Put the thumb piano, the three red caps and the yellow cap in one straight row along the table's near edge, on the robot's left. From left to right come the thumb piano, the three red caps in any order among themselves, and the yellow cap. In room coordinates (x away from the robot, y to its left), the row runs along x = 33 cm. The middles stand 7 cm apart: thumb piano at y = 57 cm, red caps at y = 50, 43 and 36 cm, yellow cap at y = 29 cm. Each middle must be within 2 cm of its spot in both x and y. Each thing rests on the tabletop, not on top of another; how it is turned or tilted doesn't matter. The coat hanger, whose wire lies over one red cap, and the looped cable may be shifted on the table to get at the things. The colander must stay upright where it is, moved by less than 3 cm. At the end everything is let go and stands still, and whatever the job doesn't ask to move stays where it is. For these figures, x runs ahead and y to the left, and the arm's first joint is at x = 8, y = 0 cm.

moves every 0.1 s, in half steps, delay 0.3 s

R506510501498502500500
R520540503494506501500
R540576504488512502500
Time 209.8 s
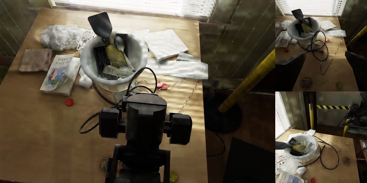C560 R503610305507564576600499491086

R559614499483518504500
R569640486479524505500
R572658466477526507500
R573664446475528506500
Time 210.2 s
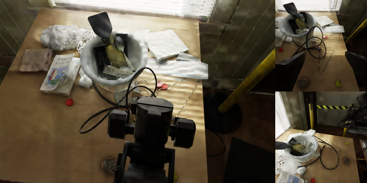C560 R509620305511569572599499485086

R565664429474528508500
R551652417476526509500
R534636410478524511500
R519610416482522510500
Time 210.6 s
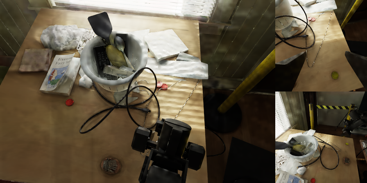C560 R523652297520580557594499467086

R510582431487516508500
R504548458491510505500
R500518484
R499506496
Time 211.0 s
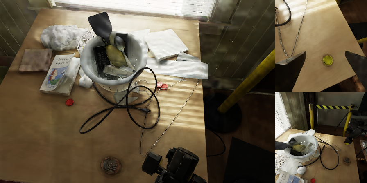C560 R529676280523588541588499452086

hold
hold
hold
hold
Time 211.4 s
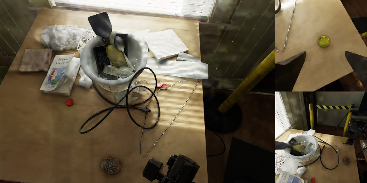C560 R530680276523589538586499450086

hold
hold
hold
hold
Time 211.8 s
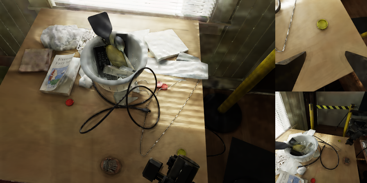C560 R530681276523589538586499450086

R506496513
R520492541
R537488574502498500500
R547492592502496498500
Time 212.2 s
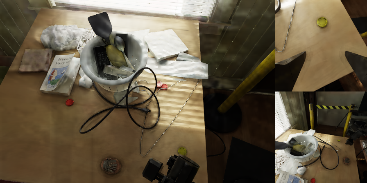C560 R530681276523590538586499450086

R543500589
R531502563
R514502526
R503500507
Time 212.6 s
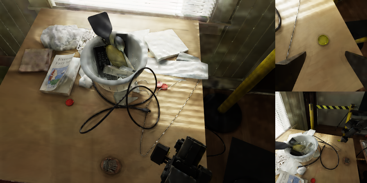C560 R537680290523589539587500451086

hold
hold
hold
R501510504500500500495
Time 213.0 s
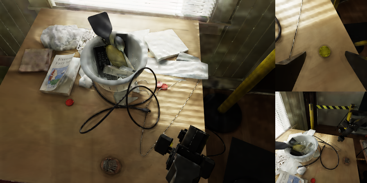C560 R540680296522589539587499451086

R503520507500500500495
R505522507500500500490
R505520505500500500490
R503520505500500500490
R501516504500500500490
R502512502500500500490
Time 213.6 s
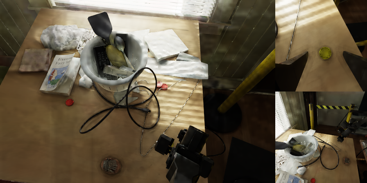C560 R540683297522589539587499451072

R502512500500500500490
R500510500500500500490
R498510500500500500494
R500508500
